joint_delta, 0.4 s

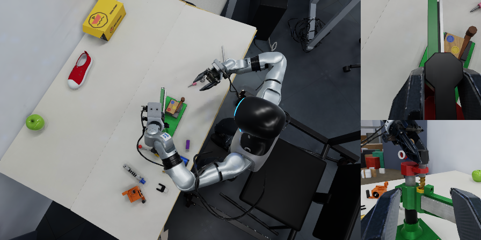R joints -21 -81 34 -21 80 -29 36, 266 -93 230, 42 89 20, 91 -42 -3, 39. L joints -100 67 -60 10 -59 57 -50, 353 88 226, 29 -63 -72, -90 -43 2, 24. Camera 156 274 1159, 11 -21 -97, -88 -47 0

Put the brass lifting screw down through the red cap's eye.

R500500500500500500500501 L519505499487498487512476
